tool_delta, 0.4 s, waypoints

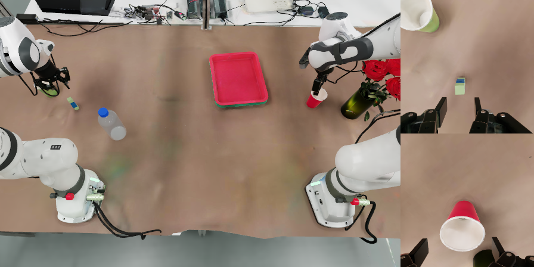R 547 911 670, 22 96 -16, 57 1 82, 88. L -630 878 653, 0 100 1, 85 -1 53, 42. Camera 1034, -1 90 43, 100 1 0

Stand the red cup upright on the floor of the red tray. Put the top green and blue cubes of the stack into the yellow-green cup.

R500500500500500500499 L495491518501500503500
